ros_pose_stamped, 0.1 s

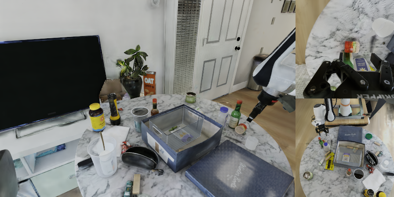R 376 -263 115, 27 -2 -96, 3 100 -1, 72. Camera 252 595 587, 65 -61 -45, -69 -72 -2
pose: {position: {x: 0.3759, y: -0.2628, z: 0.1150}, orientation: {x: 0.014, y: 0.991, z: -0.008, w: 0.135}}
gripper: {position: 0.0717}

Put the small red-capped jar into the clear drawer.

pose: {position: {x: 0.3956, y: -0.2668, z: 0.0679}, orientation: {x: 0.013, y: 0.991, z: -0.003, w: 0.136}}
gripper: {position: 0.0722}
